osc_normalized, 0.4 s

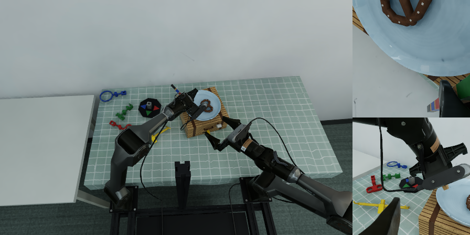R 202 -117 258, 75 64 -14, 64 -77 -8, 100. L 400 -19 163, 57 -12 -81, -49 74 -45, 12. Camera -155 49 981, 50 -1 -87, -7 -100 -2

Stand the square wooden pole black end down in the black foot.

[0.003, -0.001, -0.001, 0.000, 0.000, 0.000, -1.00, 0.080, 0.137, 0.098, -0.308, 0.046, 0.340, 1.00]
